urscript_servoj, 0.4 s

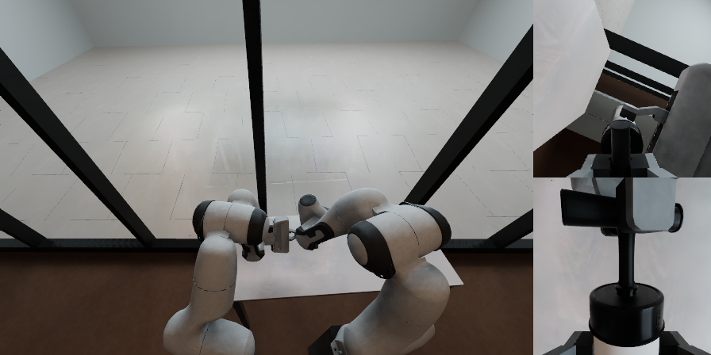R joints 16 11 -1 -144 -20 151 -12, 437 -143 181, 0 -18 -98, 100 1 0, 35. L joints -15 38 1 -129 -105 93 97, 437 -67 178, 1 -100 0, 41 1 91, 11. Camera -88 78 1153, 69 -1 -72, -4 -100 -2
servoj([0.2840, 0.1970, -0.0212, -2.5210, -0.3546, 2.6408, -0.2153]) # right
rq_move(142) # right
servoj([-0.2703, 0.6571, 0.0164, -2.2500, -1.8387, 1.6157, 1.6975]) # left
rq_move(220) # left

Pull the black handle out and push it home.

servoj([0.2839, 0.1970, -0.0205, -2.5211, -0.3546, 2.6409, -0.2142]) # right
rq_move(166) # right
servoj([-0.2642, 0.6548, 0.0271, -2.2562, -1.8260, 1.6052, 1.6992]) # left
rq_move(245) # left
